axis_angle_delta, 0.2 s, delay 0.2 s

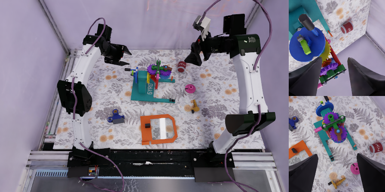R 359 -165 387, 44 75 -49, 87 -50 0, 69. L 469 121 236, 42 -39 -82, 81 -24 53, 44. Camera -194 15 965, 51 2 -86, 1 -100 -1

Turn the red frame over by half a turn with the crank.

right rotation: -0.96 0.12 0.26 0.1; gripper: 7.0
left position: -0.3 3.3 -3.1; rotation: -0.16 0.92 0.35 14.1; gripper: 4.4
